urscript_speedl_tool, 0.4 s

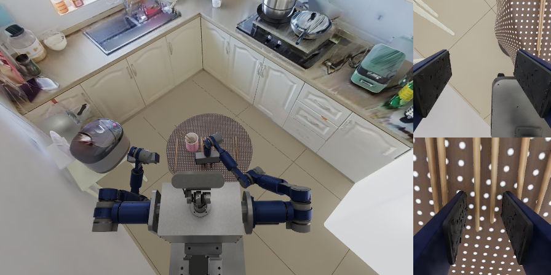R -25 1369 582, -1 100 0, 99 1 11, 31. L -371 1230 553, 0 97 26, 100 0 1, 60. Camera 1381, -2 86 50, 100 2 0

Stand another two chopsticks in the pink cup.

speedl(in_tool([0.004, 0.002, 0.000, -0.01, 0.01, 0.00]), a=5) # right
rq_move(255) # right
speedl(in_tool([0.000, 0.000, 0.000, 0.00, 0.00, 0.00]), a=5) # left
rq_move(77) # left
